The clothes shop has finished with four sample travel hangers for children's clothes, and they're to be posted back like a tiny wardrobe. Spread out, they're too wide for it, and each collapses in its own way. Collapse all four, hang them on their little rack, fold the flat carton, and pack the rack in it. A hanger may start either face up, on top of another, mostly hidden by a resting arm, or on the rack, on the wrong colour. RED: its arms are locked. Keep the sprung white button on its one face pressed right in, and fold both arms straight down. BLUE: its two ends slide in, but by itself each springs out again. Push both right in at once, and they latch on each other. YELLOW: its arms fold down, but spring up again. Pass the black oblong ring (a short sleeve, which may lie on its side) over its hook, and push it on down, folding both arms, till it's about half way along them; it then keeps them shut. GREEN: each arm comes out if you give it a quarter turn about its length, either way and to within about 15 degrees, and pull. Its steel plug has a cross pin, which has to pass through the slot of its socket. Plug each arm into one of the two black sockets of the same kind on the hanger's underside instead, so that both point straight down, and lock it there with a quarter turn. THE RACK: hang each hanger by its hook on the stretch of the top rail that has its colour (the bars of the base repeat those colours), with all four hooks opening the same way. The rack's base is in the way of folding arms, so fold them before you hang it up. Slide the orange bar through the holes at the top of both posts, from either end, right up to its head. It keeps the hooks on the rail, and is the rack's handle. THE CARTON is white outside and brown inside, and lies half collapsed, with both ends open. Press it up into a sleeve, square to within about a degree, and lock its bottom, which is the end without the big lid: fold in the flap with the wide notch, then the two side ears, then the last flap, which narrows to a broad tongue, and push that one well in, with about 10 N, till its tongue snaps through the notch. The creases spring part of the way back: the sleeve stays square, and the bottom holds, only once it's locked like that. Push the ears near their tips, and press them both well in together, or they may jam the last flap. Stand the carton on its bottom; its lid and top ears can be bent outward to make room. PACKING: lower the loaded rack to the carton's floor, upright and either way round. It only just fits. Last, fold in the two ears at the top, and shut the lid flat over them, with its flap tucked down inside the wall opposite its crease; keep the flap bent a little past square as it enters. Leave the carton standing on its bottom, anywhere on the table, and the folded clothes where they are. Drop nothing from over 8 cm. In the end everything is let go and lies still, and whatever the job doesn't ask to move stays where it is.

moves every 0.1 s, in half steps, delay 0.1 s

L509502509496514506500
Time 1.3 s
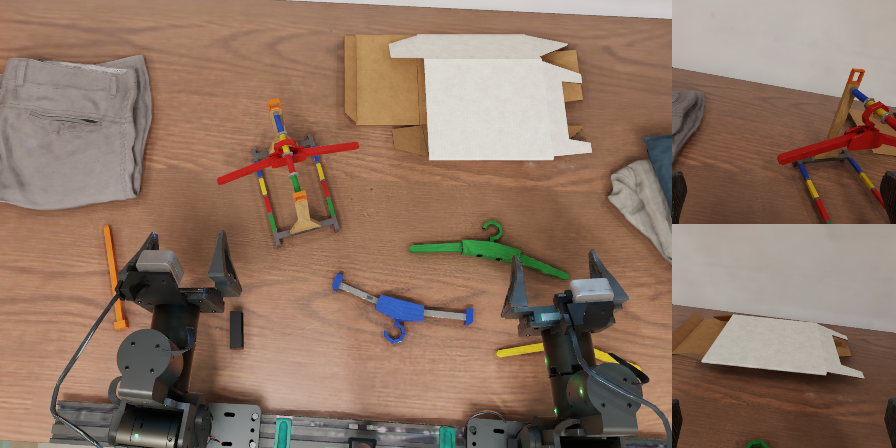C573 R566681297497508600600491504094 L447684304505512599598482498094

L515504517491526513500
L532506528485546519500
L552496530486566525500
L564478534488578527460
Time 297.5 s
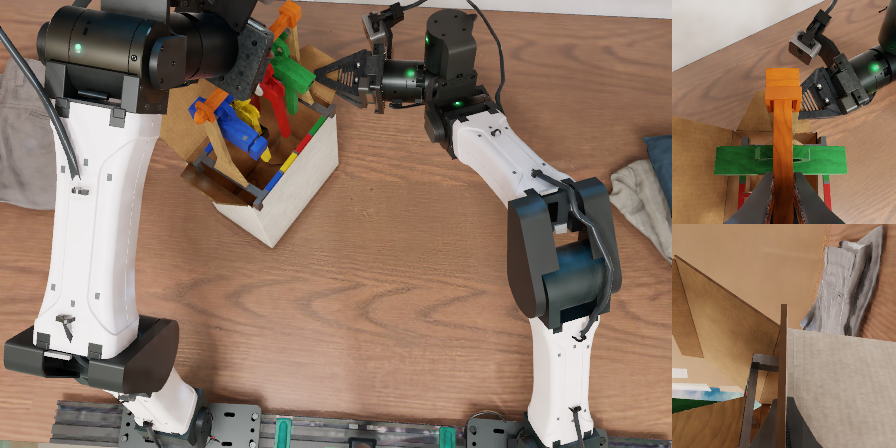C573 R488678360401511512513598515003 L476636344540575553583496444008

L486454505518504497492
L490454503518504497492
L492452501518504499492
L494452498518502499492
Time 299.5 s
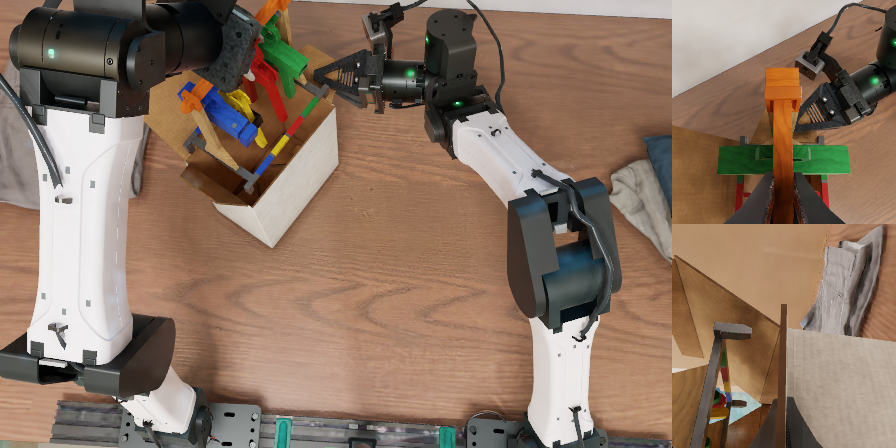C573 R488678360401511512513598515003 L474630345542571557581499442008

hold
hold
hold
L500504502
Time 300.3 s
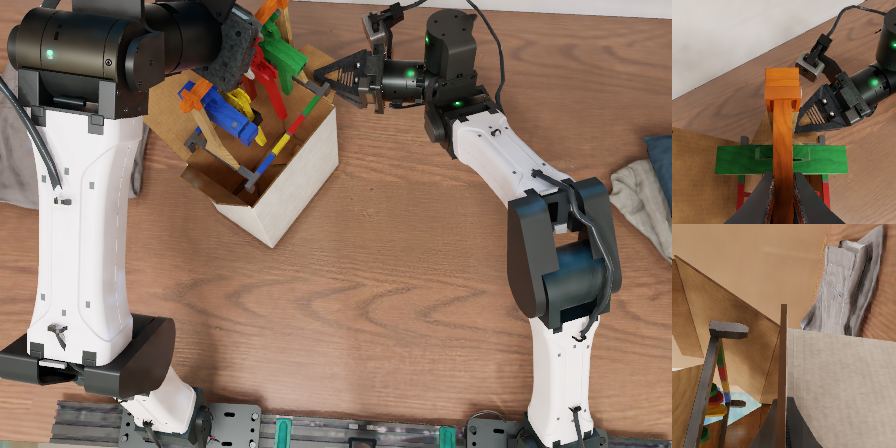C573 R488678360401511512513598515003 L474630345542570558581500442008

L500506502
L498506502
L500506502
L500506502
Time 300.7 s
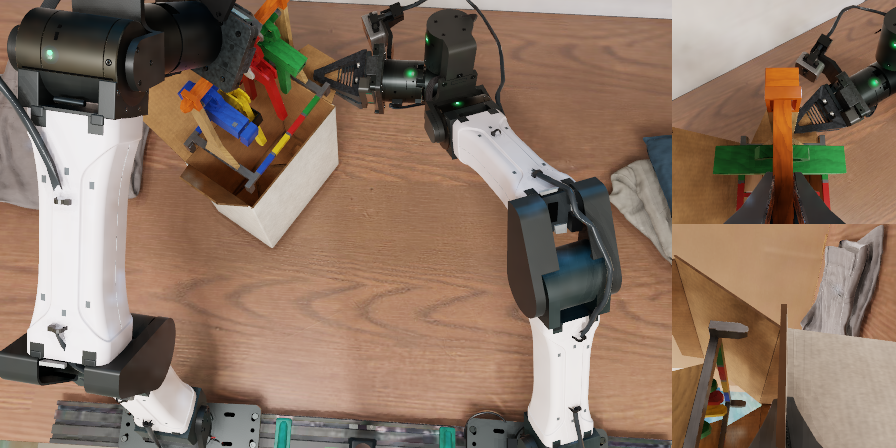C573 R488678360401511512513598515003 L474630345542570558581500442008

L500506502
L500506502
L500506502
L500506502
L500506502
L500506500
L500506500
L500506502
L500506500
L500506502
L500506502
hold
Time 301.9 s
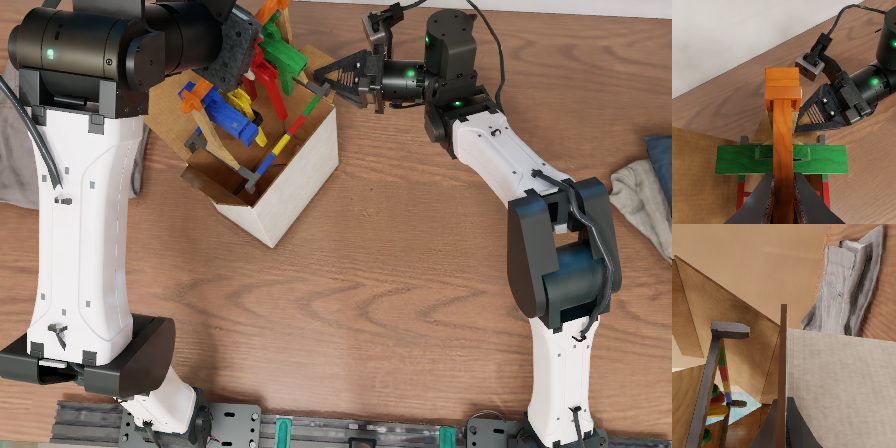C573 R488678360401511512513598515003 L474630345542570558581500442008

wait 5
L498504500498502500492
L496506498496502500492
L498506498494504500492
L498506498494504500492
L498496502
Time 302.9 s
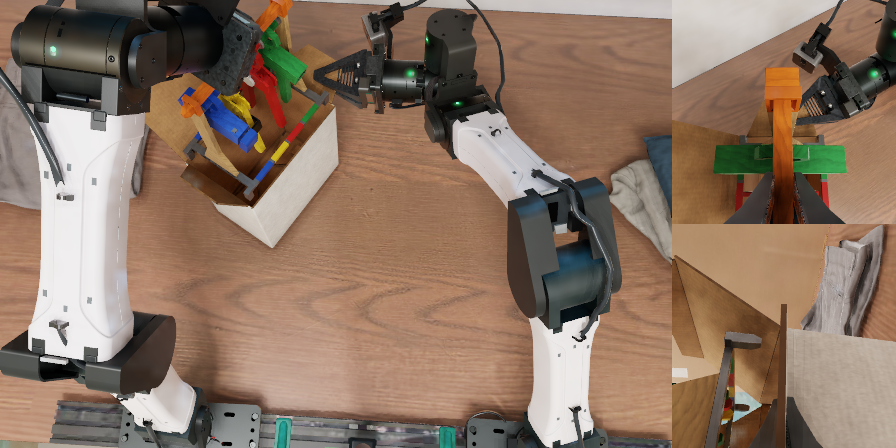C573 R488678360401511512513598515003 L474632344541573554581497442008

L498484502504504500492
L498484500506504500492
L498492500506504498492
L498500500506504498492
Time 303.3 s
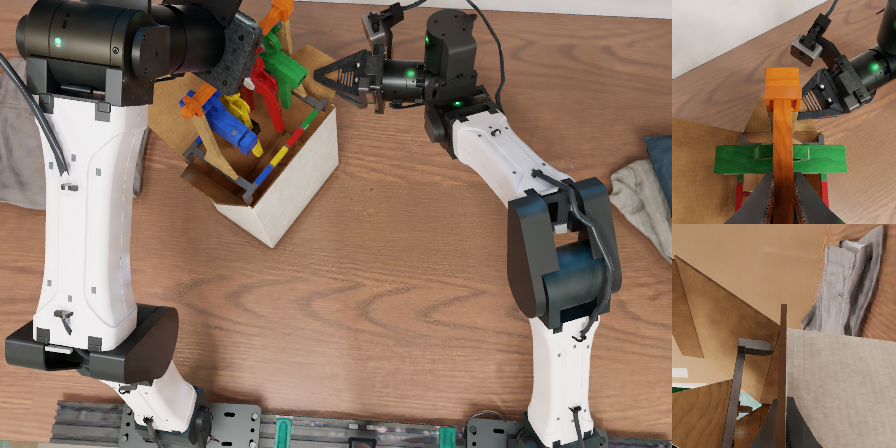C573 R488678360401511512513598515003 L474634344541574553581497441008

L498504496
L495494486506502500492
L495480482510502497492
L495474480512502497492
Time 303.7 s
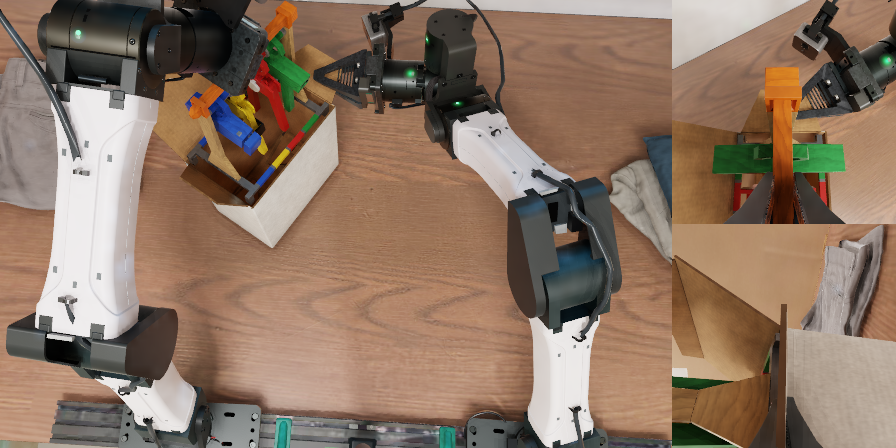C573 R488678360401511512513598515003 L475640346541576550581495441008

L495476480512502497492
L495482482510502497492
L495484484508502497492
L497480484508502497492
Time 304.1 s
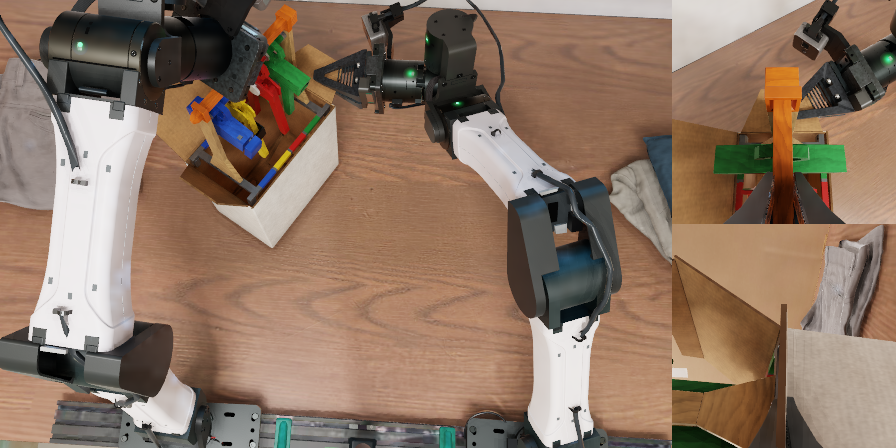C573 R488678360401511512513598515003 L475641346542575551581496441008

L495472486508502497492
L497468484510502497492
L497466484510502497492
L495466484510502497492
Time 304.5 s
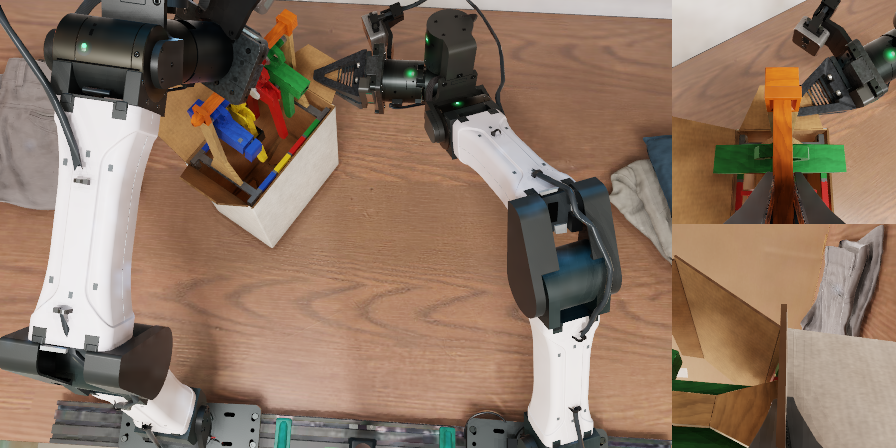C573 R488678360401511512513598515003 L475642346541576551581496441008

L497466486510502497492
L497470488510502497492
L497480492506502500492
L500492498
